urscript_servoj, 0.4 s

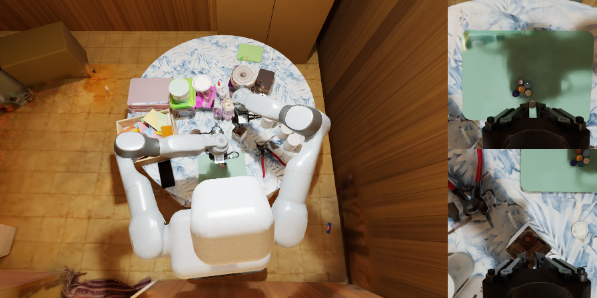R joints 50 68 -114 78 -2 40 -41, 540 -155 146, 0 -1 -100, 0 100 -1, 14. L joints -27 -74 82 -100 10 -5 69, 371 -22 120, -1 0 -100, 0 100 0, 12. Camera 19 -28 1360, 32 -2 -95, -10 -99 -1
servoj([0.8715, 1.1896, -1.9954, 1.3628, -0.0394, 0.7060, -0.7210]) # right
rq_move(215) # right
servoj([-0.4769, -1.2846, 1.4260, -1.7410, 0.1770, -0.0912, 1.2070]) # left
rq_move(220) # left

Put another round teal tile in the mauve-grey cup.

servoj([0.8728, 1.1906, -1.9975, 1.3628, -0.0385, 0.7060, -0.7186]) # right
rq_move(214) # right
servoj([-0.4997, -1.2315, 1.4252, -1.6845, 0.1764, -0.2053, 1.1951]) # left
rq_move(234) # left
